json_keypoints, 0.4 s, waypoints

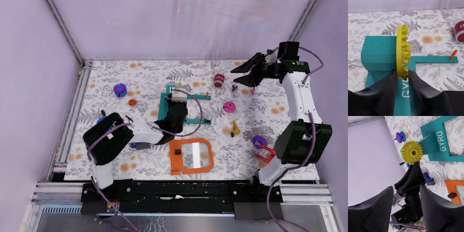R 398 -217 292, 54 65 -54, -34 -41 -84, 40. L 382 11 156, 99 -6 -12, -6 -100 0, 14. Camera -194 15 965, 51 2 -86, 1 -100 -1
{"right": {"points": [333.7, -295.6, 356.2, 408.3, -204.9, 317.3, 387.7, -229.8, 266.4]}, "left": {"points": [262.9, 18.4, 170.1, 380.7, -6.5, 156.1, 382.9, 27.8, 156.0]}}

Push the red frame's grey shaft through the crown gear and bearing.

{"right": {"points": [293.5, -345.8, 355.1, 387.6, -274.3, 311.9, 349.8, -301.0, 251.8]}, "left": {"points": [262.9, 19.5, 169.1, 381.2, 2.7, 154.1, 382.3, 22.6, 154.1]}}
